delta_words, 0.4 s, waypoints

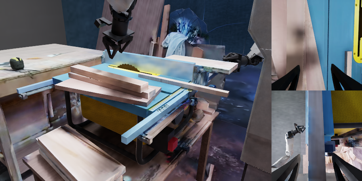R 508 281 1118, -95 4 -31, 4 100 1, 60. L -77 151 774, -19 91 38, 59 -21 78, 58. Camera 617, 0 37 93, 100 0 0

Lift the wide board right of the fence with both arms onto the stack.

R left 6 down 2 near 4 tipaway 0 close 40 L right 50 up 10 away 30 tipaway 6 ccw 1 tipright 3 open 1
